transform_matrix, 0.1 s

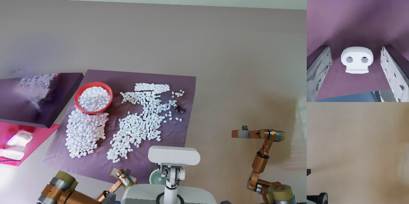R 427 -465 163, 29 -1 -96, -1 -100 0, 84. L 143 233 13, 0 1 -100, -37 -93 -1, 36. Camera 6 54 1358, 46 3 -89, 6 -100 0
right matrix: 0.958 -0.012 0.288 0.427 -0.011 -1.000 -0.006 -0.465 0.288 0.003 -0.958 0.163; gripper: 0.084
left matrix: 0.928 -0.372 0.000 0.143 -0.372 -0.928 0.011 0.233 -0.004 -0.010 -1.000 0.013; gripper: 0.036

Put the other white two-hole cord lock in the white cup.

left matrix: 0.928 -0.372 0.001 0.143 -0.372 -0.928 0.011 0.232 -0.003 -0.010 -1.000 0.013; gripper: 0.032
